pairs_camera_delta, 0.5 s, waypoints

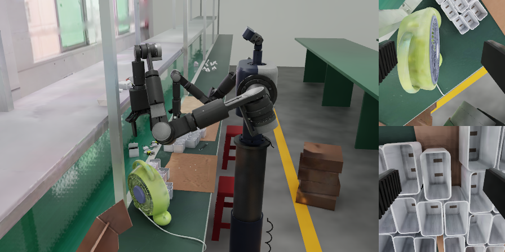R -81 7 2291, 0 92 39, 19 -39 90, 74. L -188 32 1457, 4 94 34, 78 -24 58, 75. Camera 874, 0 -94 -34

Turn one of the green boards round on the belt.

R: position x=-60 y=+10 z=-37 rotation rx=+9.2 ry=+2.4 rz=+14.0 | L: position x=+0 y=+1 z=+2 rotation rx=+0.0 ry=+0.0 rz=-0.1
